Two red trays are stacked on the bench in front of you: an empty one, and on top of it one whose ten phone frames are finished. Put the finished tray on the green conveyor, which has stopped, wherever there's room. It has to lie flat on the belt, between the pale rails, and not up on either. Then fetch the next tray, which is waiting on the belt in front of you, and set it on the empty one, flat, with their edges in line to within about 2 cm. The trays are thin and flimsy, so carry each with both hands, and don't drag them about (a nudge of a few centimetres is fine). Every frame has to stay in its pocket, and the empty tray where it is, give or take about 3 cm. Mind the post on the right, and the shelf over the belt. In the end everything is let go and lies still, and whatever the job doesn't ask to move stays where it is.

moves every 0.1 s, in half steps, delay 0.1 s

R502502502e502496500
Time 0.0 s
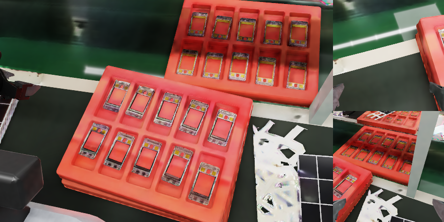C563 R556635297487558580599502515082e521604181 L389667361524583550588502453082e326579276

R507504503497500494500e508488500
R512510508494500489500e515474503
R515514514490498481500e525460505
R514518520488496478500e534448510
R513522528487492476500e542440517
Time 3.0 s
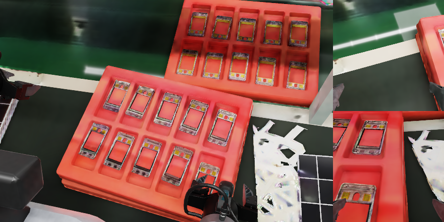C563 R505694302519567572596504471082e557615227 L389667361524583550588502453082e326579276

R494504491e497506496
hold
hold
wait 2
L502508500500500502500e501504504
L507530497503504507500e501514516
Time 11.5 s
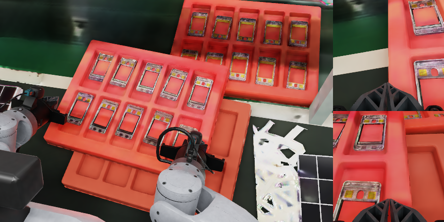C563 R491696331519568571595505470000e541642237 L397694364511567574594516471000e330611284

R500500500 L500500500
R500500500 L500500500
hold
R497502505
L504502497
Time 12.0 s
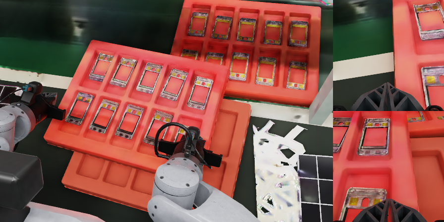C563 R491695333519567571595505470000e540643238 L396694366511566574594516471000e330611285

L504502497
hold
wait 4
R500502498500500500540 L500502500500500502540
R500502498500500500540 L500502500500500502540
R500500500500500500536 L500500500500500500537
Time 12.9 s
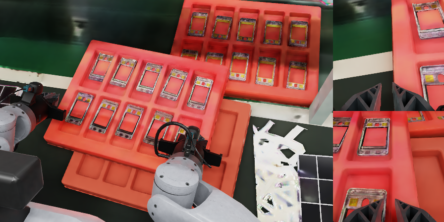C563 R491696333519568571595505470029e540643239 L397694366512567574594516471030e330611285

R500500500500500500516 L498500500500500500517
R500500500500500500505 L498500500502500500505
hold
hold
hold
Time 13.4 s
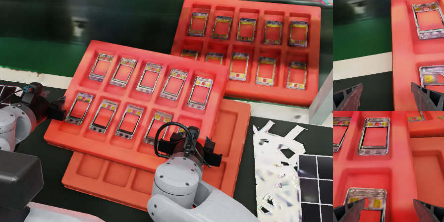C563 R491696333519568571595505470045e540643239 L397694366512566574594516471046e330611285

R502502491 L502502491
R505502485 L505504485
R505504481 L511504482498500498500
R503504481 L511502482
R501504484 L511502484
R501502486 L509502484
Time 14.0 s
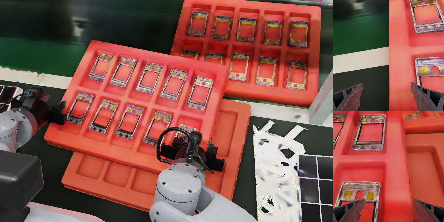C563 R492696330519567571595505469045e541642237 L397695363511567573594516471046e330611284

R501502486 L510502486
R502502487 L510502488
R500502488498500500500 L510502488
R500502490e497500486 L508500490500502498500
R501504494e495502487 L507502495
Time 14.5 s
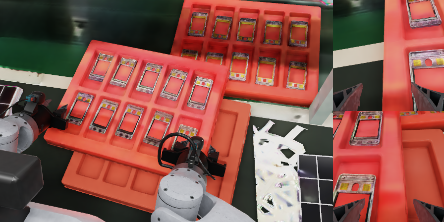C563 R493697327519568571595505469045e542641235 L398696360511567573594516470046e330612284

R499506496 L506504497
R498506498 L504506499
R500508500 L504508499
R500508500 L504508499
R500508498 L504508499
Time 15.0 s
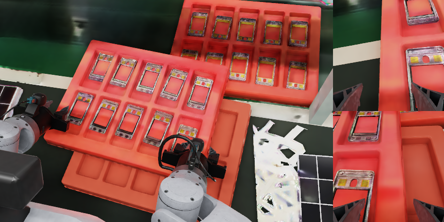C563 R493698327519568571595505469045e541641234 L399697360512567573594516470046e330612284

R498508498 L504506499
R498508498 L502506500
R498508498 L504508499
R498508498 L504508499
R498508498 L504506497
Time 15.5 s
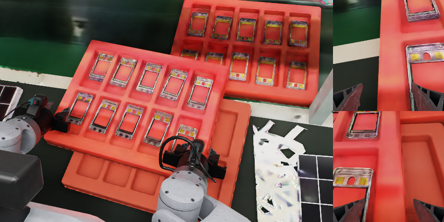C563 R493700327519568571595505469045e541641234 L399699360512567573594516470046e331614283

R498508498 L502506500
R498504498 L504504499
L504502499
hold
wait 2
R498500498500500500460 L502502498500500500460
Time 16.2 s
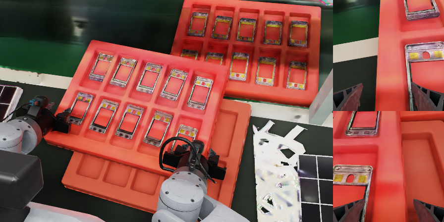C563 R493701327519568571595505469045e541642234 L399699360512567573594516470046e331614283

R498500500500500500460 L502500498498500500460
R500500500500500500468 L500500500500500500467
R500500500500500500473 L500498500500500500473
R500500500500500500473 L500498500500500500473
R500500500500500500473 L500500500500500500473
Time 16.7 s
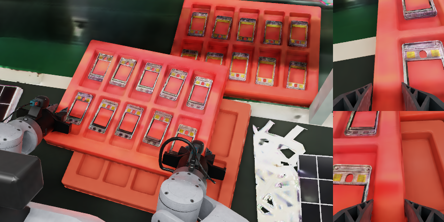C563 R492701327520568571595505469027e541642234 L399700360512567573594516470028e331614283

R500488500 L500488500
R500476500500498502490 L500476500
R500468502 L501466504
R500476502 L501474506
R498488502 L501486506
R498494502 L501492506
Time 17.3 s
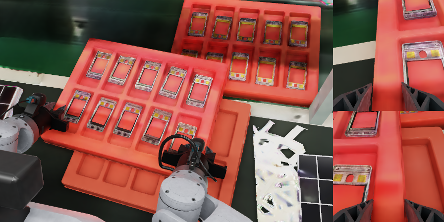C563 R492697326519568571595505470027e542640234 L399696359512568572594515470028e330611284

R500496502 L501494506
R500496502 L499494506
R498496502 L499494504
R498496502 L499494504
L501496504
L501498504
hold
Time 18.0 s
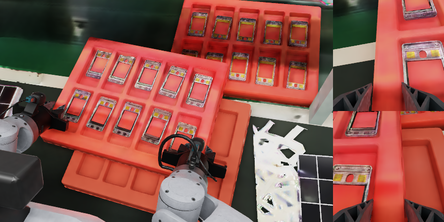C563 R492696327518568571595506470027e542641234 L399695359512567573594516470028e330611284

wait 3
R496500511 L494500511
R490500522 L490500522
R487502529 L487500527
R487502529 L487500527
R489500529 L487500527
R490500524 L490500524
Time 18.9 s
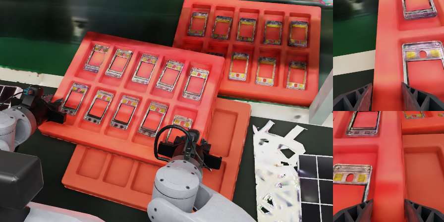C563 R490696333518568571595505470027e539644238 L396695366512567573594516470028e330611285

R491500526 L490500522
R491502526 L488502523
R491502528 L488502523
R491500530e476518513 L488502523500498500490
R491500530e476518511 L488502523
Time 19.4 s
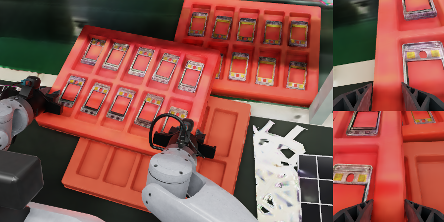C563 R487696339518568571595505471027e535648241 L394695371512567573594516470028e330611285

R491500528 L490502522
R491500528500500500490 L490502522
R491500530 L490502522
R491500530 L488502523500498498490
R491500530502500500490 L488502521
